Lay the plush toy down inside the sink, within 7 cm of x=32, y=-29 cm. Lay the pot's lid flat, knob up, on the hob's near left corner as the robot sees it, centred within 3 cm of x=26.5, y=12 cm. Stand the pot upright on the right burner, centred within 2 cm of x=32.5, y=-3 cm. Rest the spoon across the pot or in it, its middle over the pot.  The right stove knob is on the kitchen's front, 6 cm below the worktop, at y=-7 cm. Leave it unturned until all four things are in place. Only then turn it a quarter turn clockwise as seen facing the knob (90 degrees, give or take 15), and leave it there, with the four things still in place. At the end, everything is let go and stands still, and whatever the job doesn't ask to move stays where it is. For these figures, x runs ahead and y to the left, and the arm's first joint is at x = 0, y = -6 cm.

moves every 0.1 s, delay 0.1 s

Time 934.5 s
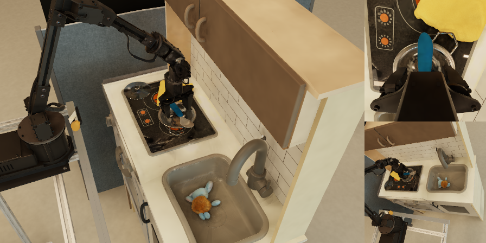C545 R497666425500600500415500448056

R492477497492490502500
R488476495490486502500
R483482495488484503500
R480488495488484503500
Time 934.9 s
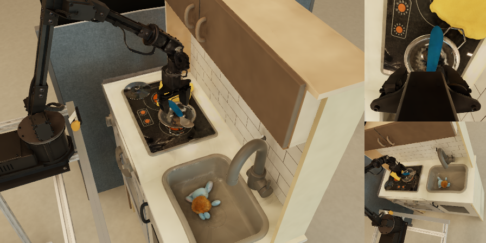C545 R495659423499599489422492438056

R478491495488484503500
R477493493487484503500
R478493493487483503500
R477494493487483504500
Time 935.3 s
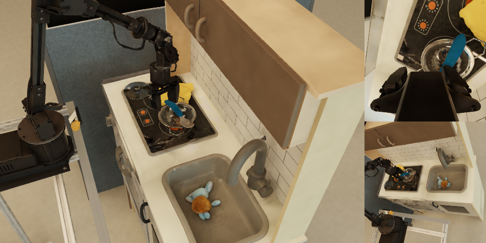C545 R489656420501596472437479425056

R477494493487484504500
R477494493487484504500
R478494492487483503500
R478494492487483503500
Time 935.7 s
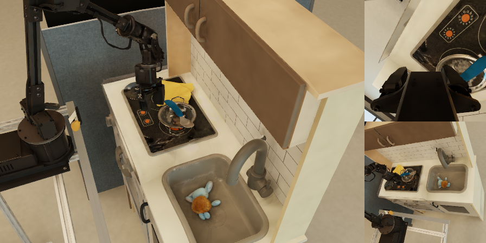C545 R481655417504590456455462419056

R478494492487483504500
R479494493487483504500
R479495493487483503500
R479496492487484503500
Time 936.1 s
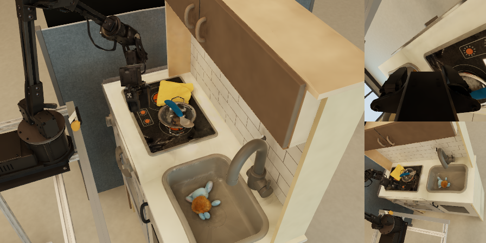C545 R473654413511581443475446419056

R479496492487483503500
R480496492486483503500
R480498492486483503500
R481499492486483503500
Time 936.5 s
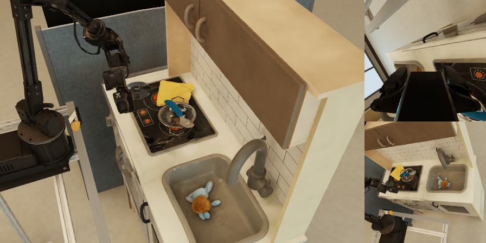C545 R466653410521571433494432427056

R481502492486483503500
R482504493485483502500
R484510492483485501500
R486515493482486500500
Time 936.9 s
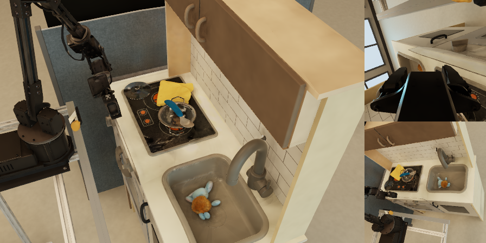C545 R459655408534560428511421439056

R492525495480488497500
R496532497480490495500
R498522497486494497500
R500523499488496496500
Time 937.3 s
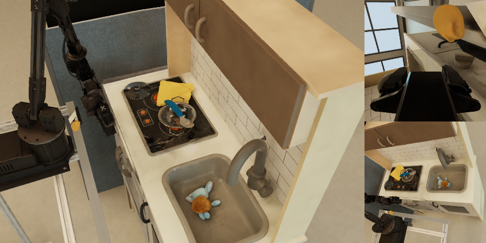C545 R456665404545538419514408464056

R502530501487496493500
R501527499487496495500
R501527499486496495500
R502530500485496493500
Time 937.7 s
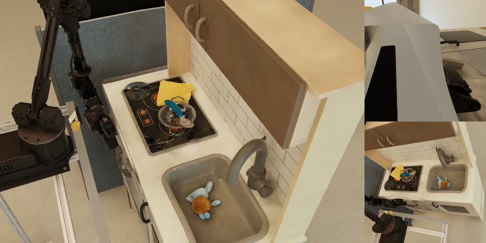C545 R456676405550525417509403477056

R502527500487496494500
R504525495487496495500
R506524494487496494500
R506523492488496494500
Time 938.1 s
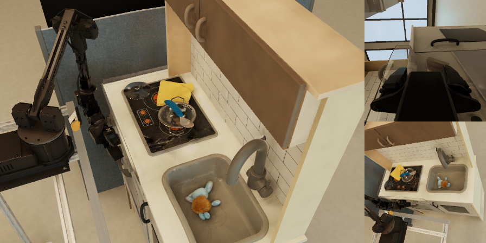C545 R458687405555507417502400493056

R504515494492497496500
R506506492496498498500
R508500490498498498500
R508498489
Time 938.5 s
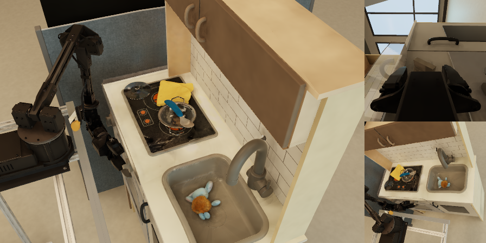C545 R460693403558498419498400501056

R506499490498499499500
R505499492
R505498492
R505498492
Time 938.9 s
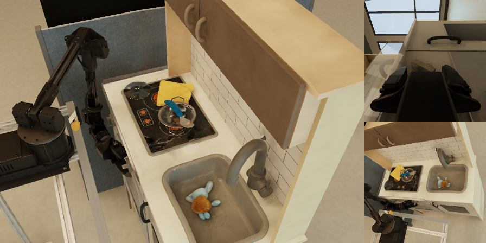C545 R463693400559497419497400502056

R504498492498499499500
R503499494
R502498496
R501498498
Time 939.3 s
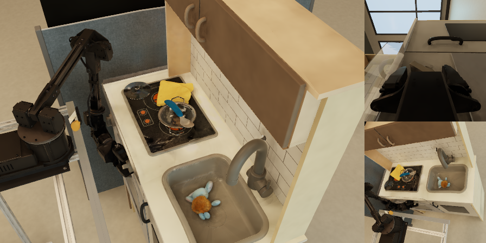C545 R464693398560496420496400503056

R500498499
hold
R500498499
hold
hold
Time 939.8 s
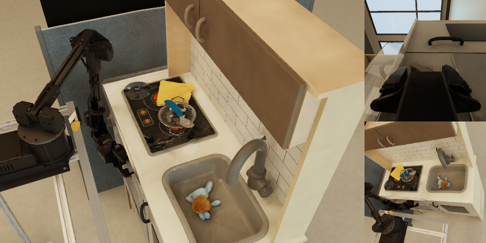C545 R464693398560495420496400503056

hold
hold
R500500500500500500460
R500500500500500500460
R500500501501500501460
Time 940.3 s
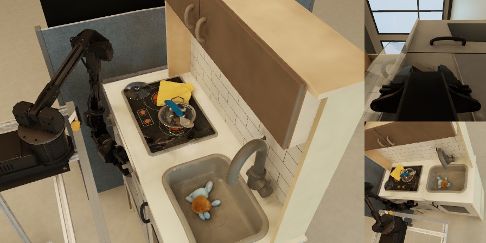C545 R464692398560494420495400504041

R500502500501500501461
R500502501501500501461
R500502500501500501461
R500502500508500503490
R500503501516500507490
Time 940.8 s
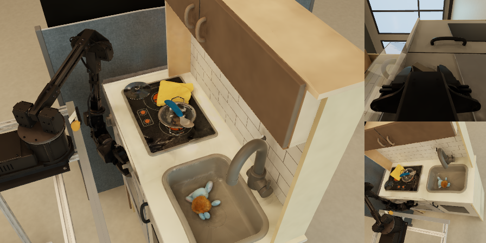C545 R464692398560495420496400503040

R500502502520500508490
R500502502520500508490
R500503501519500508490
R499503502519500508490
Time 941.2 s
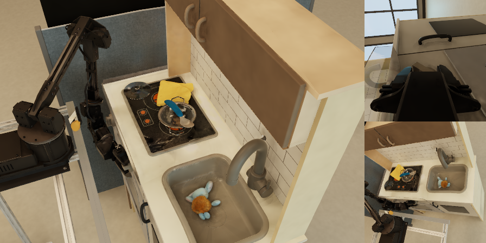C545 R464692398560521423506403478040

R499502502519501509490
R499502501519501509490
R499502501520501509490
R499502502519501509490
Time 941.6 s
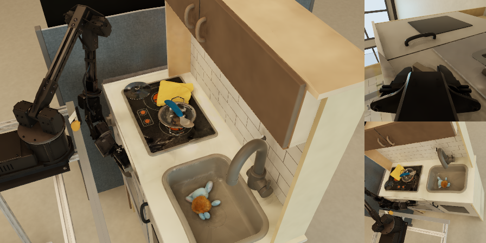C545 R464693398557546432516413454040

R499502502519501509490
R499502501519501509490
R499502501519501509490
R499501501518501509490
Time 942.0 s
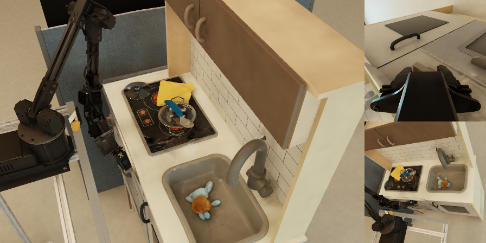C545 R464693398551569448525430433040

R499501500518500509490
R499501501518500509490
R499501501518501509490
R499501500518501509490
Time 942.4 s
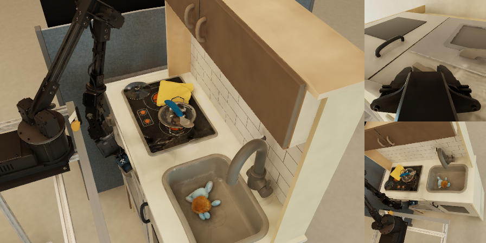C545 R464693399542585469532454417040

R500501500518501509490
R500501499518501509490
R500501499518501508490
R500501499518501508490
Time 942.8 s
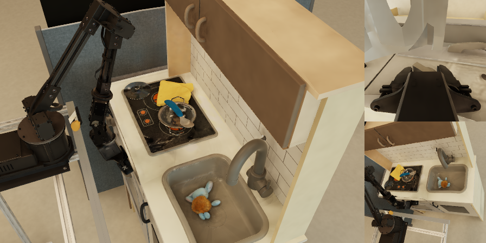C545 R464693399531595493535481408040

R501500499510500505490
R501501498503500502490
hold
hold
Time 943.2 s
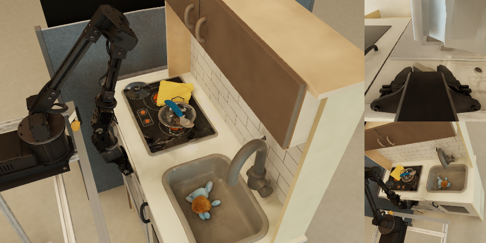C545 R464693399526597505536495407040

hold
hold
R500501500499498500517
R500501501499498500517
R500501500500499500515
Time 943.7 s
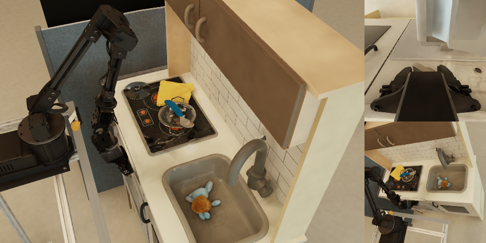C545 R463693399525597505537495407048

R503500501
R503500501
hold
hold
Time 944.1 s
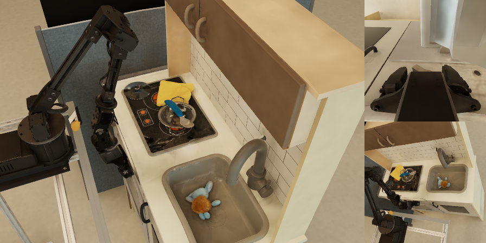C545 R463694399524597505538495408056

R497493498
R492486496
R490465500
R487448504
R496462505501500496500
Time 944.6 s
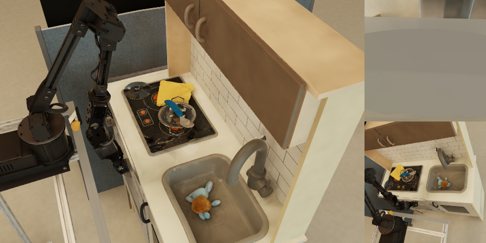C545 R460686398522597504537495407056

R502482505502499495500
R499496501
R498498500
R498499499
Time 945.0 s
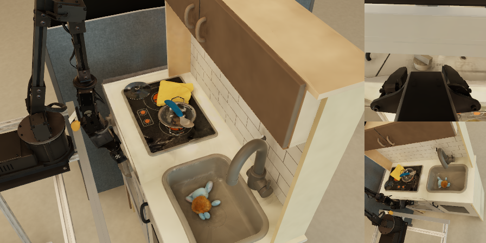C545 R460679400526596505538495407056

R498499499
R498499499
hold
hold
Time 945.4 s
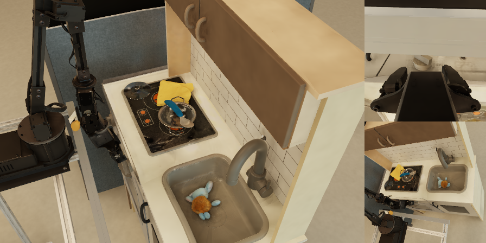C545 R460679400526596505537495407056

hold
hold
hold
hold
